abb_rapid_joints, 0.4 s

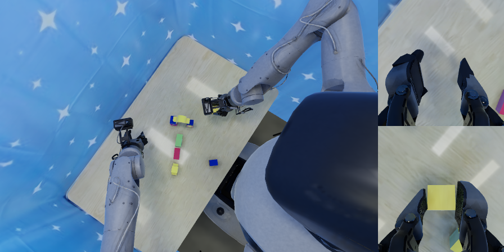R joints 21 -35 -63 -124 -3 24 11, 303 -185 69, 33 32 -89, 69 -72 -1, 35. L joints -1 -50 24 -88 2 5 -25, 513 118 125, 41 -40 -82, -70 -72 0, 39. Camera 260 88 1032, 10 -14 -98, -82 -57 0
T_ROB_R: MoveAbsJ [21.0,-35.2,-63.4,-124.4,-3.0,24.5,11.1], vmax, fine, tool0;
T_ROB_R: g_MoveTo 35.1;
T_ROB_L: MoveAbsJ [-1.1,-50.4,23.6,-87.8,2.5,4.8,-24.6], vmax, fine, tool0;
T_ROB_L: g_MoveTo 38.8;

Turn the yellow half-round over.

T_ROB_R: MoveAbsJ [18.4,-63.5,-46.9,-116.9,10.1,26.0,40.0], vmax, fine, tool0;
T_ROB_R: g_MoveTo 24.5;
T_ROB_L: g_MoveTo 38.3;
